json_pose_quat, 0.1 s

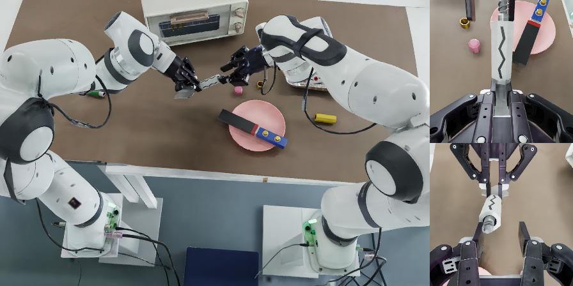R 406 -6 169, -4 75 -66, 100 -1 -7, 44. L 390 78 116, -8 -66 -75, -100 2 10, 17. Camera -223 -1 1111, 38 1 -92, 7 -100 2
{"right": {"position": [0.406, -0.006, 0.169], "rotation": [0.312, -0.657, -0.633, -0.268], "gripper": 0.044}, "left": {"position": [0.390, 0.078, 0.116], "rotation": [0.283, 0.668, -0.655, 0.213], "gripper": 0.017}}

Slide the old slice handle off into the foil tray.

{"right": {"position": [0.393, 0.006, 0.172], "rotation": [0.325, -0.667, -0.613, -0.272]}, "left": {"position": [0.390, 0.078, 0.115], "rotation": [0.283, 0.667, -0.655, 0.213], "gripper": 0.000}}
